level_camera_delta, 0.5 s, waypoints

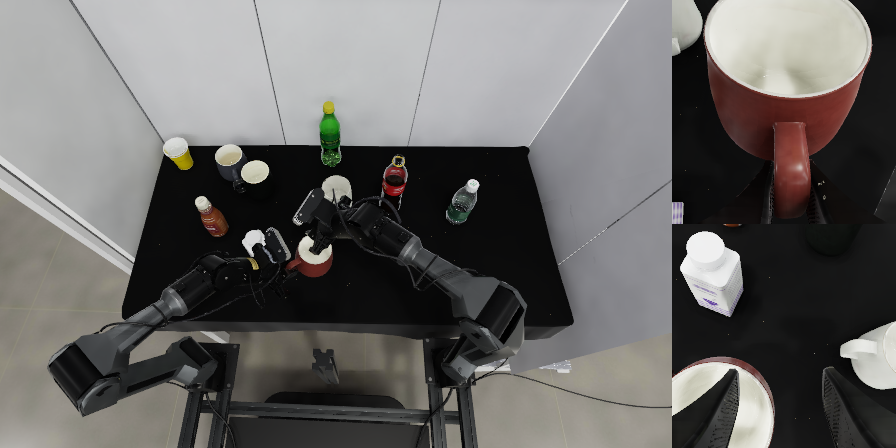R -61 758 400, -48 78 39, 49 -13 86, 45. L -125 834 320, 55 77 32, 52 -1 -86, 14. Camera 977, -2 88 47, 100 2 0

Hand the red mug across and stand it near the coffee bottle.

R548458476498507500501 L505467510507498492486
